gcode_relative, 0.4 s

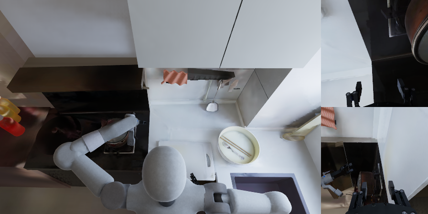R 168 -172 91, 91 41 -8, -4 -10 -99, 43. L 497 193 218, 50 -5 -87, 11 99 1, 71. Camera -120 1 1307, 56 3 -82, 3 -100 -2

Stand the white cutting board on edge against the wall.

T1 G91 G1 X-8.3 Y11.1 Z-57.4 A3.6 B-3.5 C-3.1 S43.5
